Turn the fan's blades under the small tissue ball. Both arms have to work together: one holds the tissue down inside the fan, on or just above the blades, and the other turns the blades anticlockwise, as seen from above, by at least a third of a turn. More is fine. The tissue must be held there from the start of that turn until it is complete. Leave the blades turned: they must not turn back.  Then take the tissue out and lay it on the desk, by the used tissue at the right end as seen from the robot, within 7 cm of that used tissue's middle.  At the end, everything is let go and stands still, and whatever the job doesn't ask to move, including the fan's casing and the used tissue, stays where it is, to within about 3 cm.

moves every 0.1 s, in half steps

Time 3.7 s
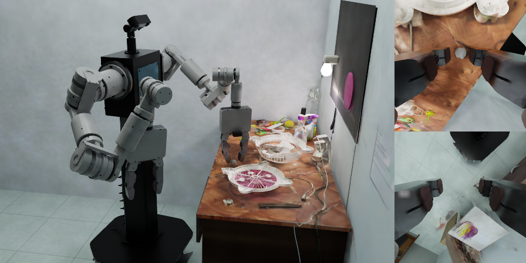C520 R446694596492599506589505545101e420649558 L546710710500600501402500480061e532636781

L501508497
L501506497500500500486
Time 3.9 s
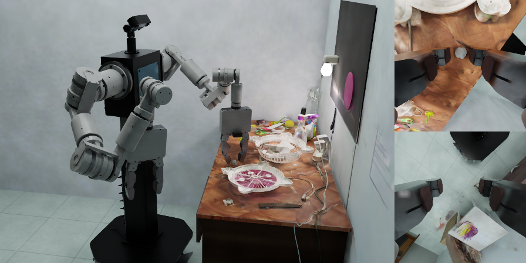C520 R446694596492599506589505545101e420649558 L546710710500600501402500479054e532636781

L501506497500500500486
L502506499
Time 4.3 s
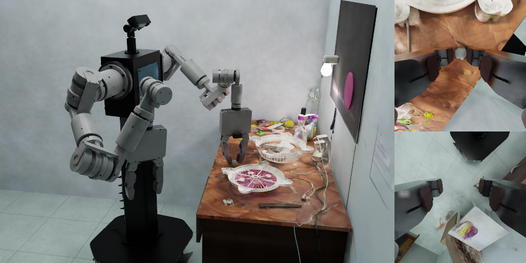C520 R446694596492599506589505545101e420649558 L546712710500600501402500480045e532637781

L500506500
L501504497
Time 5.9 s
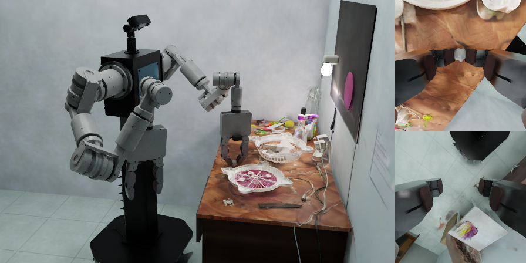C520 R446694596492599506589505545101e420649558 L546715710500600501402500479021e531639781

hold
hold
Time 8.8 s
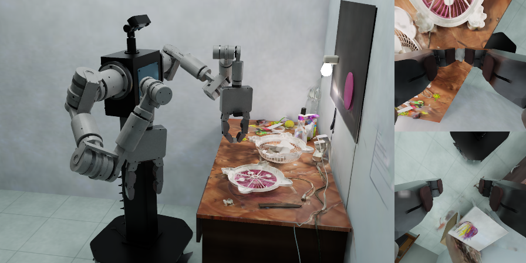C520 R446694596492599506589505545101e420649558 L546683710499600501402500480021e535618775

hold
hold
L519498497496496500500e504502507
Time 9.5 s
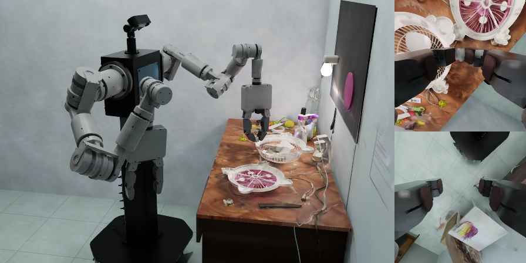C520 R446694596492599506589505545101e420649558 L580683714503599487408498462021e539619784

L719506602483466493500e522496558
L690514621488470493500e518498556
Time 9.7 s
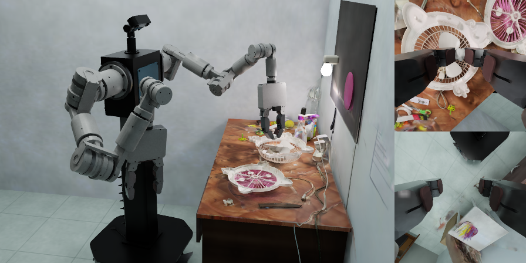C520 R446694596492599506589505545101e420649558 L603684725508598482413498451021e541618790

L642518613493476495500e513498545
L582512576498484496500e507500528
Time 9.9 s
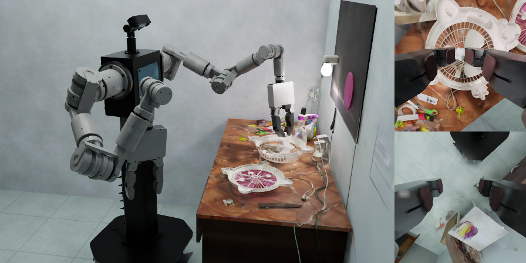C520 R446694596492599506589505545101e420649558 L616686737512598482417499444021e543618794

L528504531499494498500e503502510
L504500505
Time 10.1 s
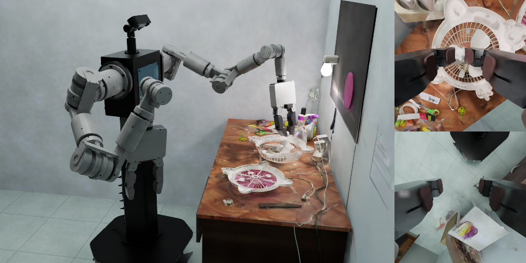C520 R446694596492599506589505545101e420649558 L618686739513597481418500443021e543618795

hold
hold
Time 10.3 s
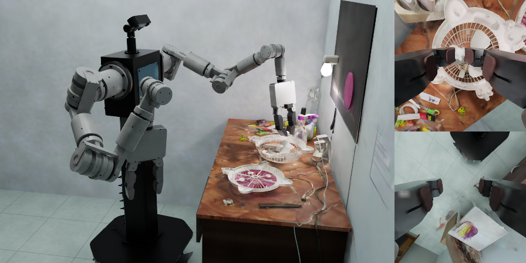C520 R446694596492599506589505545101e420649558 L618685738513597481418500443021e543618795

hold
R507500505502500499500e503500501
R529502524505504497500e510504506
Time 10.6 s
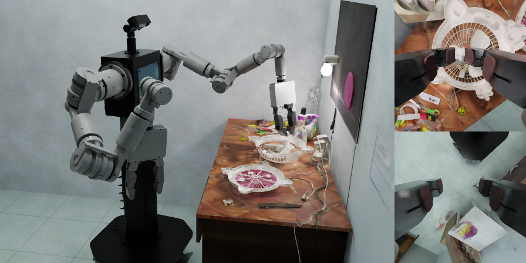C520 R447694598492599507589504545101e421649558 L618685738513597481418500443021e543618795

R558502550512508492500e519506515
R584500572517512489500e527510523
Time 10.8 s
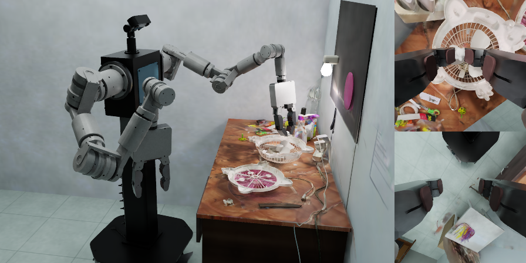C520 R455694604497599513591498541101e423650560 L618685738513597481418500443021e543618795

R609498591523514489500e537512531
R631492609527518487500e543514539
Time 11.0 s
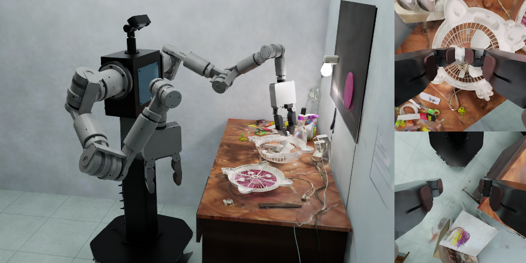C520 R469693615503597522593489535101e427651564 L618685739513597481418500443021e543618795

R649486623529522486500e549512545
R665480633531522485500e552512552
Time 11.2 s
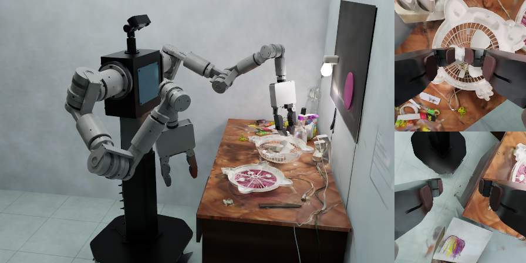C520 R486692629511594533595480524101e433653569 L618685738513597481418500443021e543618795

R679474637533526486500e556514560
R684470639534528488500e556514568
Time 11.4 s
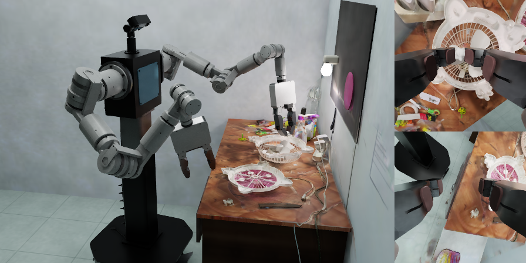C520 R507689644520588543596473511101e439654575 L618685738513597481418500443021e543618795

R687468640532530489500e556512573
R688468639533530490500e554508578
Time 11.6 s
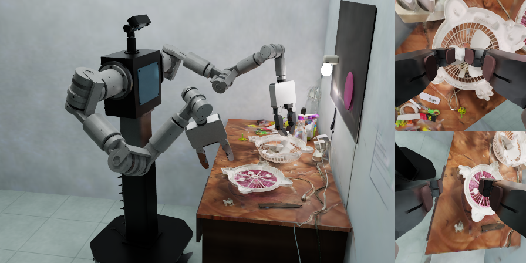C520 R528685659530581551595468495101e445655584 L618685738513597481418500443021e543618795

R686472634531530491500e550508585
R679476629528532493500e548504588
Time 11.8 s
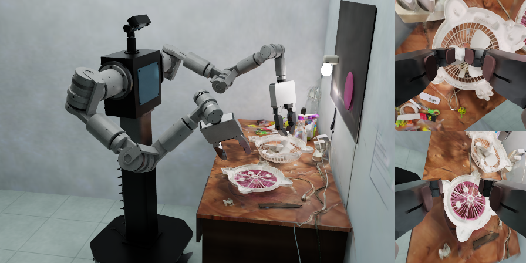C520 R549682673539573555592467479101e450656593 L618685738513597481418500443021e543618795

R668482625526530494500e542502591
R655490620523528493500e536500592
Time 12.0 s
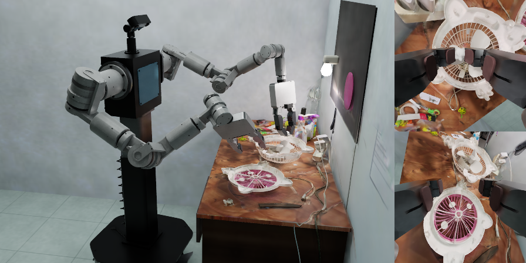C520 R568680685548567557587467465101e454656602 L618685738513597481418500443021e543618795

R639496617519526493500e530498592
R622500612517522494500e527494591
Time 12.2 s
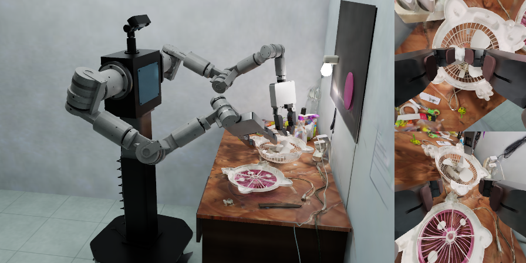C520 R584679697556561556582467453101e457656612 L618685738513597481418500443021e543618795

R605500609514520493500e521494588
R589504601512518492500e514492582
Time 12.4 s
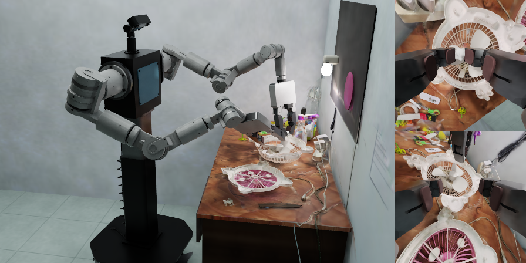C520 R595679708562556554577468445101e459655621 L618685738513597481418500443021e543618795

R573504595510516493500e510492575
R556504586508514494500e507490570
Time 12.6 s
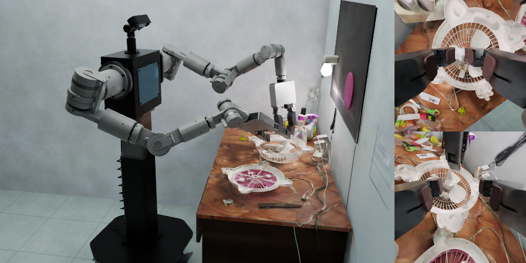C520 R603680717567553552572468439101e460654629 L618685738513597481418500443021e543618795

R543500579507510492500e503492561
R532500569505508493500e501492553
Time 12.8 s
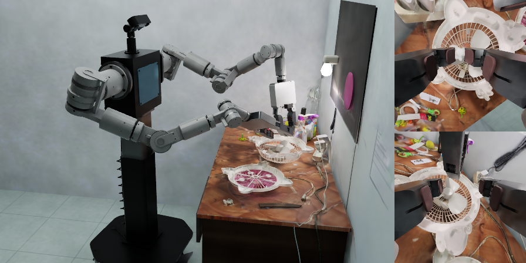C520 R608679725571549551569467435101e461653635 L618685738513597481418500443021e543618795

R523500556505506496500e501492542
R513500540e502492530
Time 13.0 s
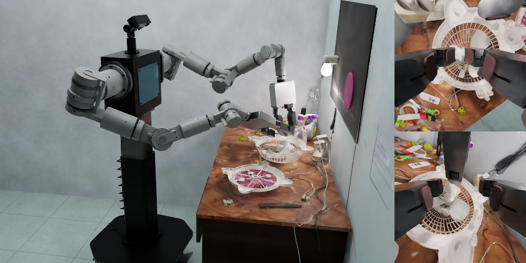C520 R610680730572548550567467434101e461652639 L618685738513597481418500443021e543618795

R507502523501502497500e499496516
R503500510e498502505
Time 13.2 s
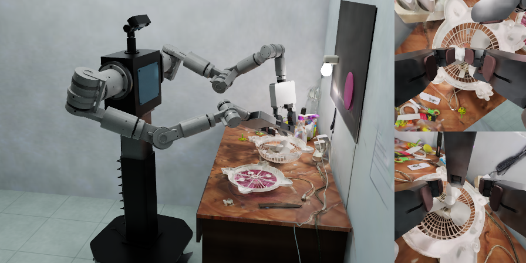C520 R611680732573547549566467433101e461652641 L618685738513597481418500443021e543618795

hold
hold
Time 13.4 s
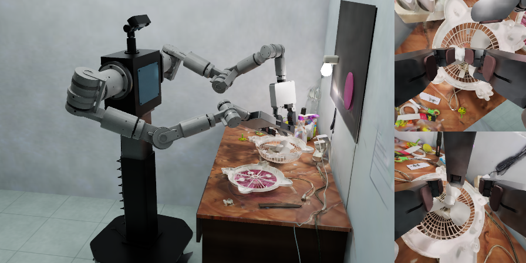C520 R611680732573547549566466433101e461652641 L618685738513597481418500443021e543618795

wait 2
R499510503 L498512501
R500518504 L498524501
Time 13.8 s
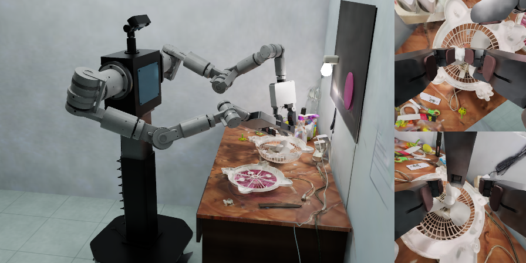C520 R611680732574546549566466433101e460652641 L619686738513597481418500443021e543619795

R501522506 L499530503
R501514502 L499518503
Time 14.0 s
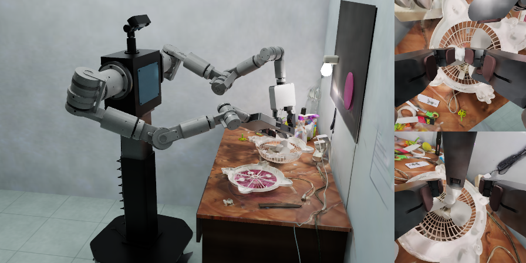C520 R612682732574546549566466433101e460653641 L618689738513597481418500443021e542621795

R499514503 L498516501
R501520506 L498524501
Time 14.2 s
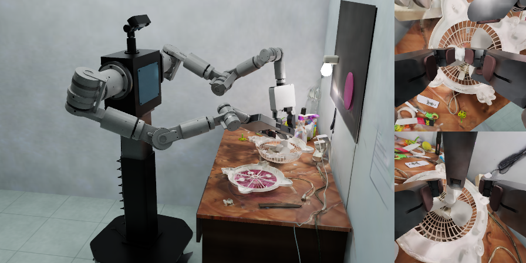C520 R612684733574546549566466433101e460653642 L618691738513597481418500443021e542622796

R501524506 L496530502
R500514504 L498518501
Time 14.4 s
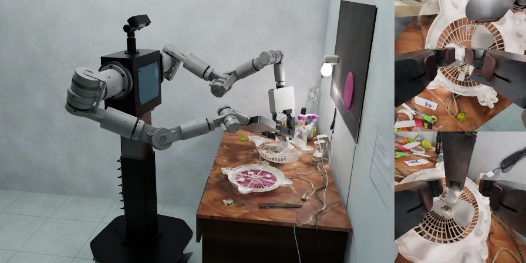C520 R612686733574546549566466433101e459653642 L618694738513597481418499443021e542624796

R499518503498498501500 L500506500
R502524504
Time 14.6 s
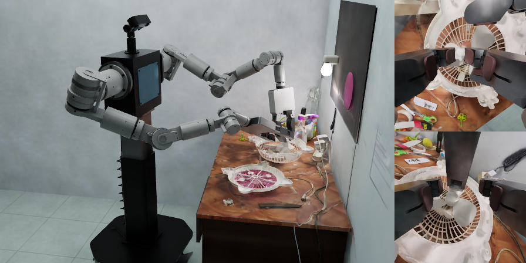C520 R612688734573547549567466434101e459653643 L618694738513597480418499443021e541625796

R502522504
R491514495499500503500
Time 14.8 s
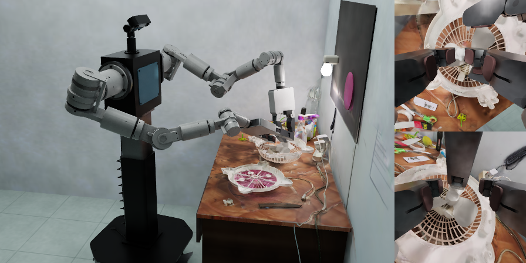C520 R612690734573547549567466434101e459653643 L618694738513597480418499443021e541625796

R482510486496500506500
R489504487
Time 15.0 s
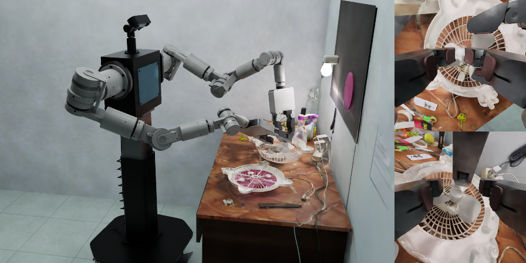C520 R609691733572550549568467434101e459654642 L618694738513597480418499443021e541625796

R492498484499500503500
R489500478497500504500
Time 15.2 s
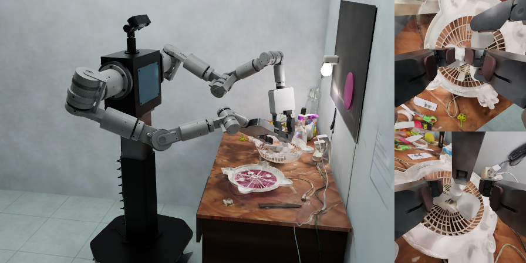C520 R608691732571551549568468435101e459654641 L618694738513597480418499443021e541625796

R493500481
R495500480499500503500
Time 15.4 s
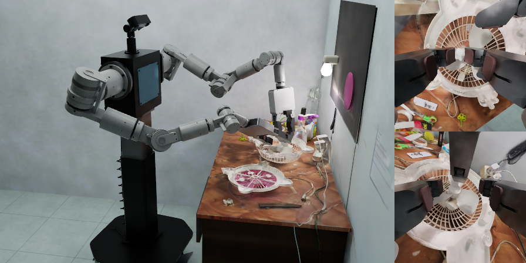C520 R608691730571552549569468435101e459655640 L618694738513597480418499443021e541625796

R494502474497500504500
R498500479
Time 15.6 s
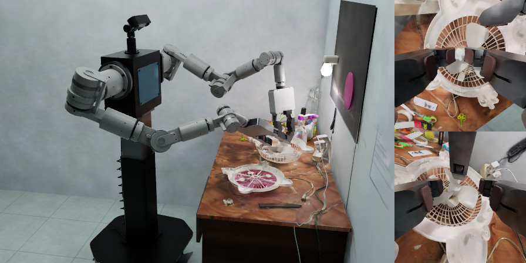C520 R607691728570553548569468435101e459655638 L618694738513597480418499443021e541625796

R501498479
R503500474499500503500
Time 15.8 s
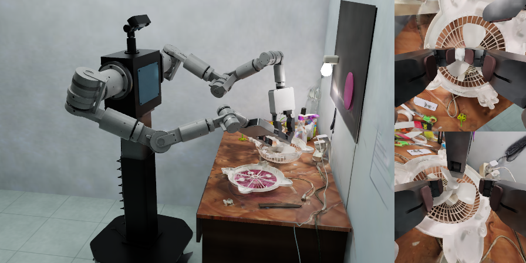C520 R607691725570553548569468435101e459655637 L618694738513597480418499443021e541625796

R503502479
R507500479
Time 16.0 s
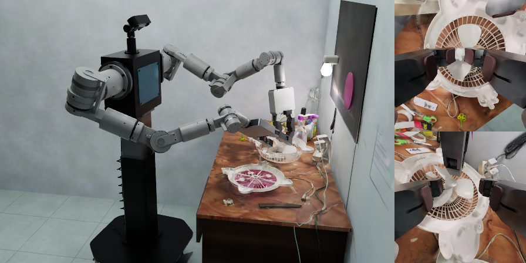C520 R607691723569554548569468435101e460654636 L618694738513597480418499443021e541625796

R510500475
R508500480
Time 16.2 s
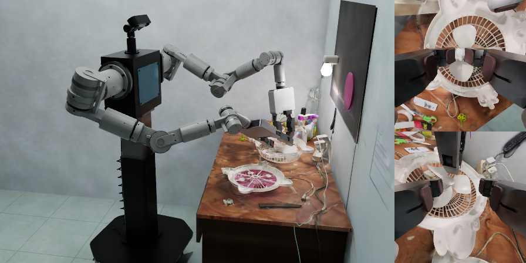C520 R608691721569554548569469435101e460654635 L618694738513597480418499443021e541625796

R512502483
R515500481
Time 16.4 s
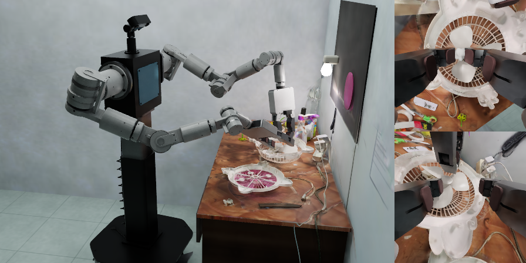C520 R610691719569554548569469435101e461653635 L618694738513597480418499443021e541625796

R514500482
R514500487
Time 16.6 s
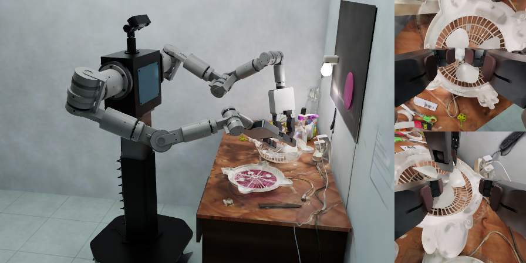C520 R611691717569554548569469435101e461652634 L618694738513597480418499443021e541625796

R514500488
R514500488501500497500
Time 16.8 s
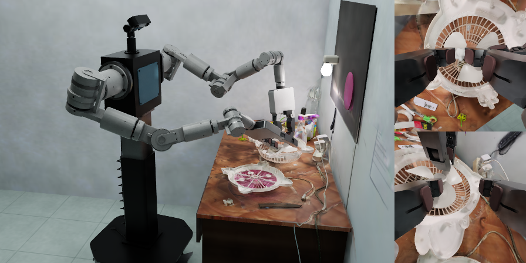C520 R613691716570554548569468435101e462651634 L618694738513597480418499443021e541625796

R512500492
R511502495
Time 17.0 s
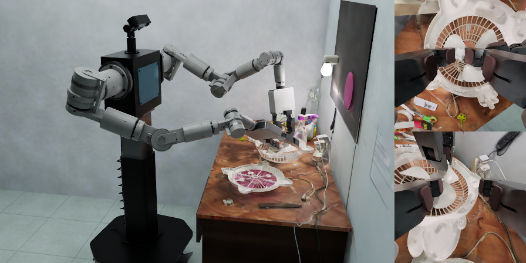C520 R614691715570553548569468435101e462651634 L618694738513597480418499443021e541625796

R512500497
R511500495501500497500
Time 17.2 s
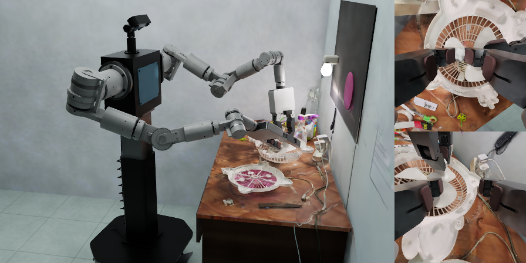C520 R616691714570552548569468435101e463650634 L618694738513597480418499443021e541625796

R511500495
R509500496
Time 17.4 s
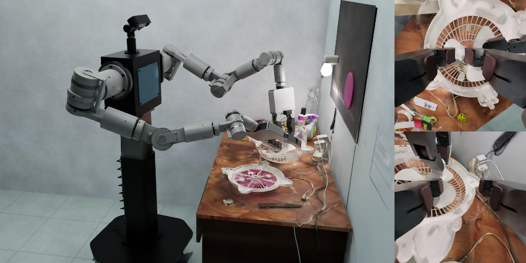C520 R617691714571552548568468434101e463650634 L618694738513597480418499443021e541625796

R506500499
R506502499
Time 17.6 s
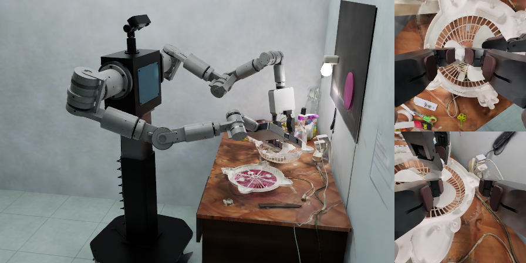C520 R617691714571551548568468434101e463649634 L618694738513597480418499443021e541625796

R506500499
R506500499502500499500
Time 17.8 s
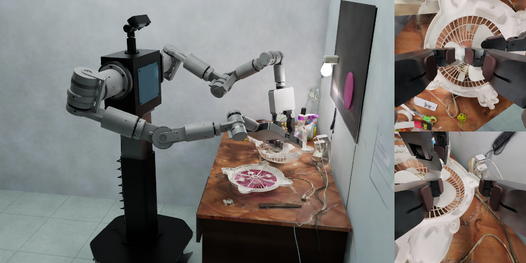C520 R618691714571551548568468434101e463649634 L618694738513597480418499443021e541625796

R506500499e496502511
R504502498
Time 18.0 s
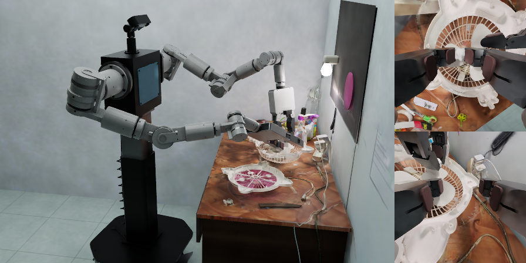C520 R619691713571551548568467434101e463649635 L618694738513597480418499443021e541625796

R504498503
R504500500501500497500
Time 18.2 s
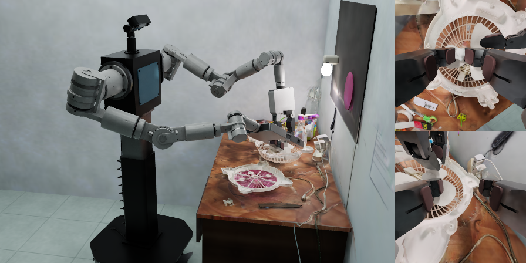C520 R619691713571551548568467434101e463649636 L618694738513597480418499443021e541625796

R504500500
R504502500 Le496502491
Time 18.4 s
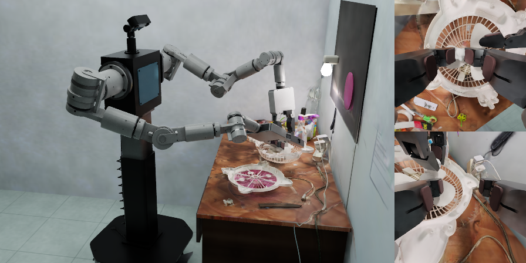C520 R620691713572550549567467434101e463649636 L618694738513597481418500443021e541625796

R504500500 Le496502491
R504500500
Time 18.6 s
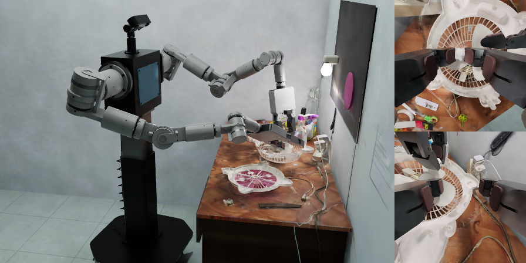C520 R620691713572550549567468434101e463648636 L619694739514597481418500443021e541625795

R504500500
R504500500
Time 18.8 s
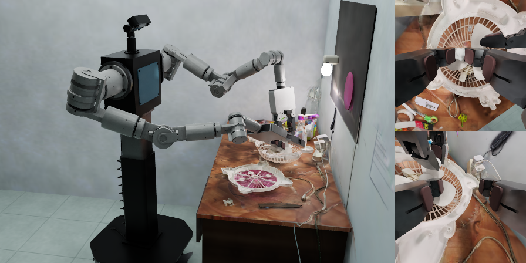C520 R621691713572550549568468434101e464648636 L619694739514597481418500443021e541625795

R504502500501500497500
hold
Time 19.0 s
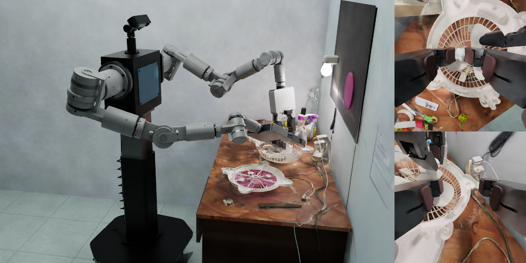C520 R622690713572549549567466434101e464648636 L619694739514597481418500443021e541625795

hold
hold
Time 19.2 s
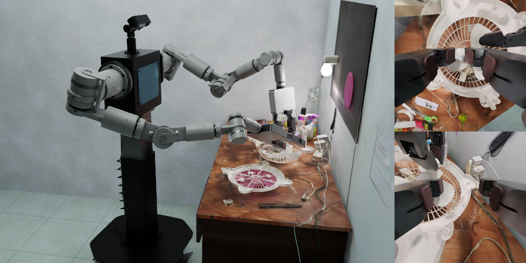C520 R622691713573549549567466434101e464648637 L619694739514597481418500443021e541625795

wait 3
R500490500 L500488500
R500480500 L500476500
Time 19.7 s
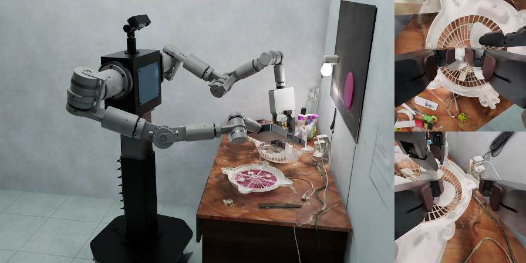C520 R621691714572549549568467434101e464648637 L618693739513597481418500443021e541624795

R502478499 L500474500
R502480499 L500472500
